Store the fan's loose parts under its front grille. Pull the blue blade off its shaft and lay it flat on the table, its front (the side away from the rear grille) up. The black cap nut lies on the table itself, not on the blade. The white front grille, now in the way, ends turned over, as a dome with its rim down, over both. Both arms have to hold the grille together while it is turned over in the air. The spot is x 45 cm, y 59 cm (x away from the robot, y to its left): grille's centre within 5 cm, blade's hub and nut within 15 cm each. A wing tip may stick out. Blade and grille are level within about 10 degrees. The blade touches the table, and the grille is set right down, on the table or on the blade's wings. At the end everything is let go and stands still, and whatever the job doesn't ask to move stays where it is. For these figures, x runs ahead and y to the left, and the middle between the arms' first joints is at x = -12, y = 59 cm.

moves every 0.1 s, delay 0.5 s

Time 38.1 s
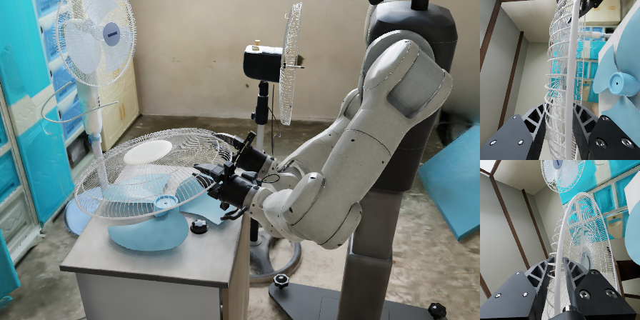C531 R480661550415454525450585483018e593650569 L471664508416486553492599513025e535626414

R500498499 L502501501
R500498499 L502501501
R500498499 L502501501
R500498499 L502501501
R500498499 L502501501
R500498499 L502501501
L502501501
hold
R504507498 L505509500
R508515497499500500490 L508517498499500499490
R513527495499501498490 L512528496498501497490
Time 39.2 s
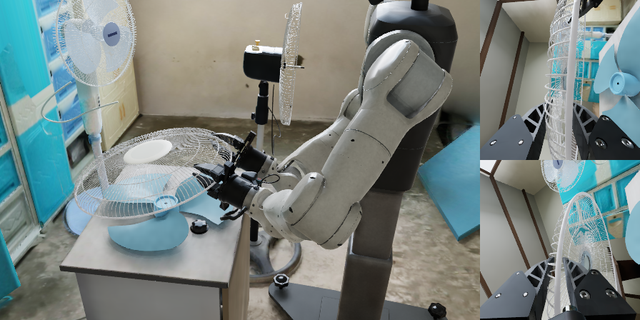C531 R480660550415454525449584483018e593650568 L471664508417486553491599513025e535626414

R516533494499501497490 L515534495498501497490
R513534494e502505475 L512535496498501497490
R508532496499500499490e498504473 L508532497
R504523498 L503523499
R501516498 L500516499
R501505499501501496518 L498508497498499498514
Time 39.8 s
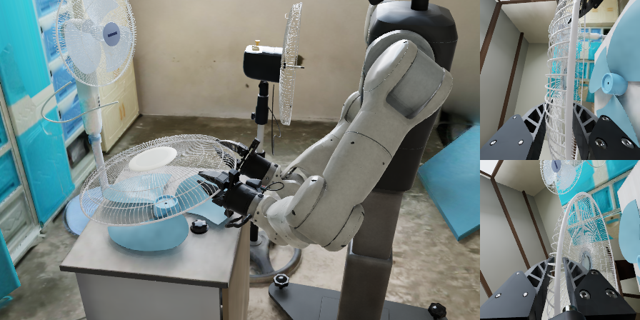C531 R484668549415454526450584482018e594651565 L474671507417487554492599512025e537629415

R503500500502502492518 L497505495497499497512
R503502502500502487528 L497503496495500494523
R501509505499502481517e533497513 L494501495493499492515
R500509505499502479521e530496513 L494500497493499491520
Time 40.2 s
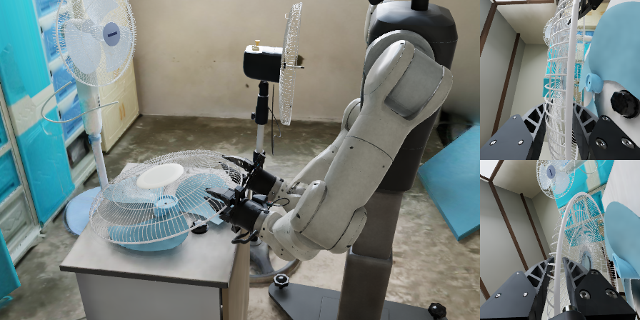C531 R487679548414456527451585481018e593652557 L478682506417489555494599511025e539633418

R500509507498503479514 L495500499493499491514
R499510506498502479518 L494501498493499491518
R498511503498501479512 L494502498493499491512
R498511502498500479515 L493503498493499491514
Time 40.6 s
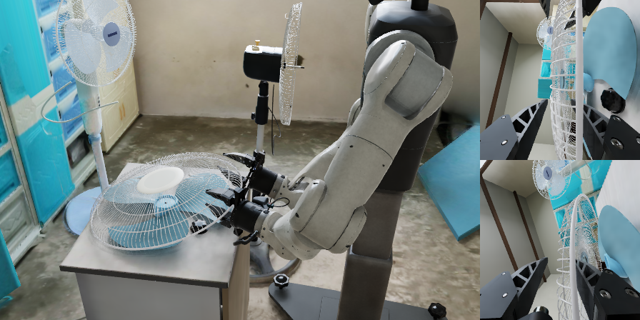C531 R487679547409468527463591483045e599651561 L478685506417499556502600504046e538631417

R497510502498500480510 L493502499493499490509
R497512501499500480505e496496512 L495504498493499491500
R498515500499499479500e494497509 L496505497493499491500
R506515500498499480500 L502507493493499490500
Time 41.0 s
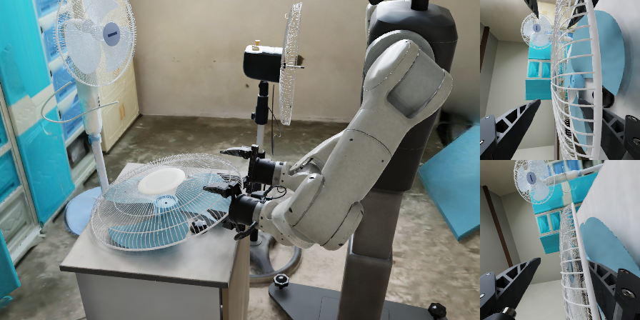C531 R485683548404497529492598482069e607649567 L477687507418517555516599493071e535625413

R511513499498499481500 L506505490493499491500
R517511494501498488500 L513505488496500495500
R520506493504498496500e518501492 L515503487
R521516494504498496500e524504483 L513511487499499500500
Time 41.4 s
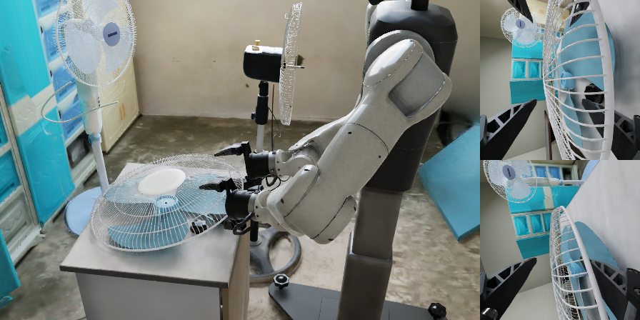C531 R484687548408527528522596481081e606647574 L477690507422534552530594483083e531621412

R519524497502500495500 L509514490
R513525500501501497500 L504516493e509510500
R509524500 L501517495e508510502
R509522501500501497500e516504480 L500514494
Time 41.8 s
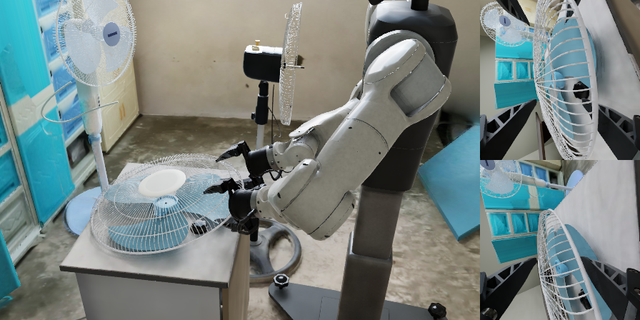C531 R488690546414543526540590483082e603646579 L481692505426545550538589476083e531617410

R509518502e518503478 L500510494
R509515504499502497500 L498505495
R506510504 L497501497
R503506503 L496500497
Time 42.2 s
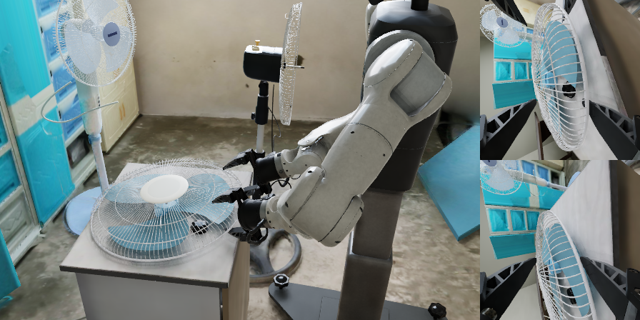C531 R493696544414543526541590487082e610647574 L486698502426545550538589475083e534620409

R503506502 L496500497
R503506502 L496500497
R503506502 L496499497
R503506502 L496499497
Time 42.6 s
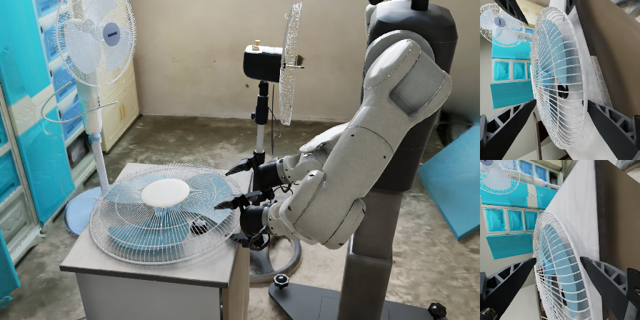C531 R494700544414544526542590487082e614648568 L487701501426546550538589475083e535622410

R503506502 L497500498
R503505502 L497500498
R502503502 L497499498
R502502501 L497499498
R502502501 L497499498
R501502501 L497499498
R501502501 L497499498
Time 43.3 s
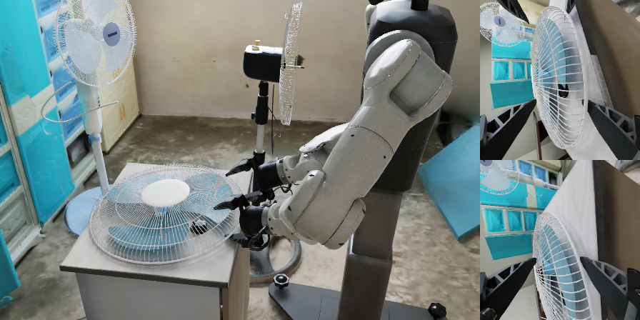C531 R495700544415545526543589487082e614648568 L487702501426546550538589475083e535622410

R501502501 L497499498
L498499498
L498499499
hold
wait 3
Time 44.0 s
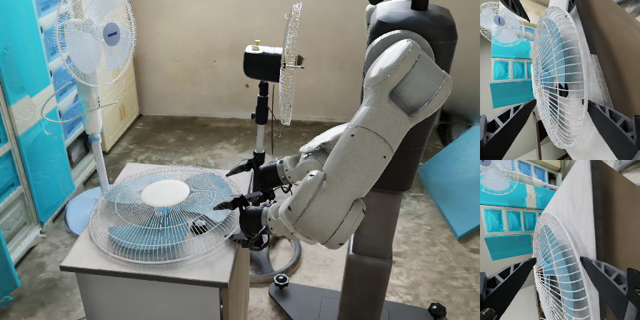C531 R495701544415545526543589486082e614648568 L487702501426546549539589475083e535622409

R507501498 L504500496
R513501496 L510500492
R521499495 L519499488
R526496495e530493488 L525498486
R528489501e537489490 L525491486
R530484510 L524485487
R521480514 L517482492
R514480514 L512483495
R506487509e515492497 L506490498
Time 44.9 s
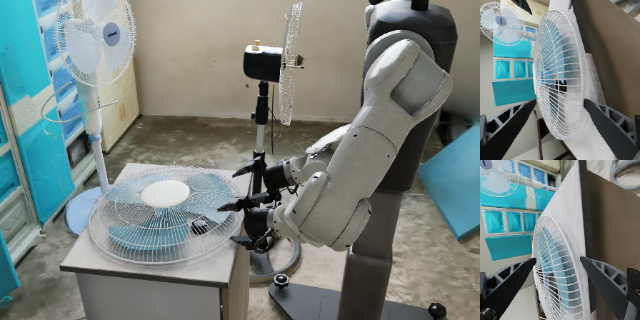C531 R501701543415545527543589487082e619646568 L491700497425545549538589476083e537621406

R502496502e510497490 L504498500
R502501500 L503502499
L502502499
L502502499
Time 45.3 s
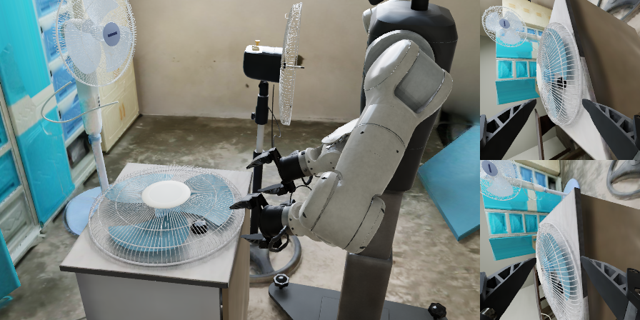C531 R511694547415546527543589487082e630641568 L498694492425545549538589476083e540617401

L502502499
L502502499
L502502499
L502501499
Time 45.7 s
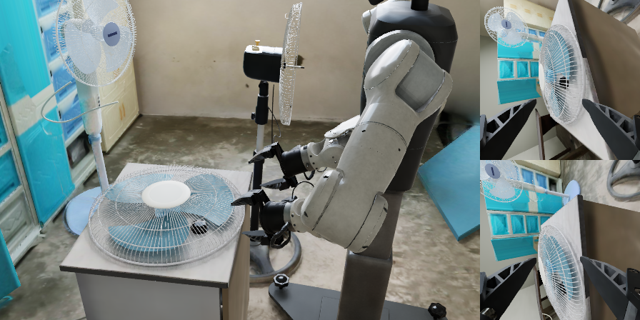C531 R512692548415545527543589486082e633640567 L499692492425545549538589476083e540615400

hold
hold
hold
hold
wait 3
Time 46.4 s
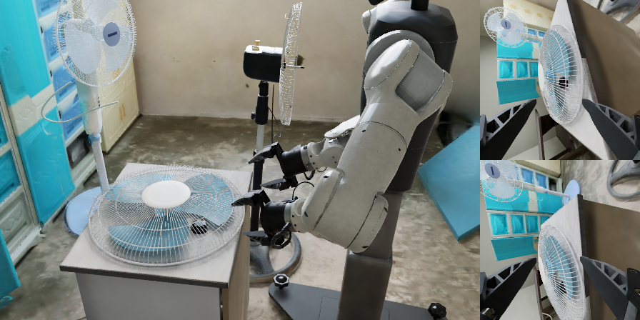C531 R512692548415545527543589486082e634640567 L499692492426545549538589476083e540615400

hold
hold
hold
hold
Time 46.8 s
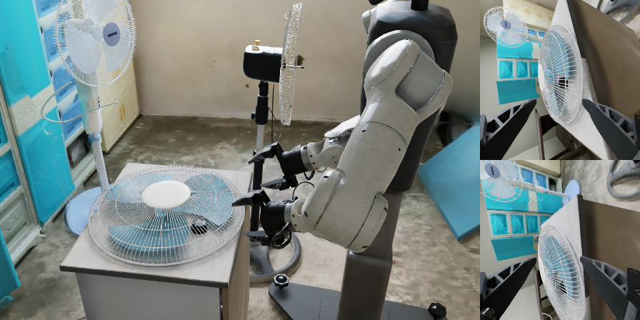C531 R512692548415545527543589486082e634640567 L499692492426545549538589475083e540615400

hold
hold
hold
hold
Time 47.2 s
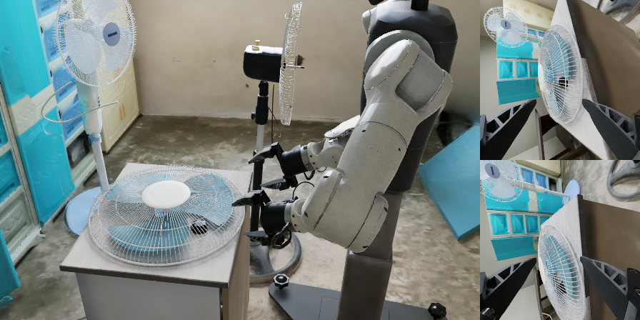C531 R512692548415545527543589486082e634640567 L499692492426545549538589475083e540615400

done
